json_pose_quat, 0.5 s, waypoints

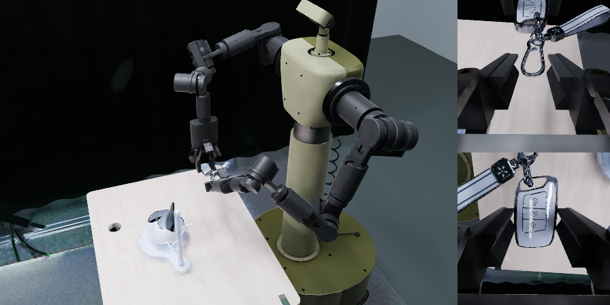R 406 -57 200, 0 0 -100, 100 7 0, 41. L 397 32 184, 6 -82 -57, -100 -7 1, 29. Camera 787 1239 1186, -28 -78 -56, -94 34 0
{"right": {"position": [0.406, -0.057, 0.200], "rotation": [0.001, 0.682, 0.732, 0.001], "gripper": 0.041}, "left": {"position": [0.397, 0.032, 0.184], "rotation": [0.318, 0.651, -0.601, 0.337], "gripper": 0.029}}

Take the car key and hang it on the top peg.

{"right": {"position": [0.406, -0.056, 0.199], "rotation": [0.001, 0.681, 0.732, 0.002], "gripper": 0.031}, "left": {"position": [0.397, 0.031, 0.184], "rotation": [0.319, 0.651, -0.601, 0.337], "gripper": 0.022}}
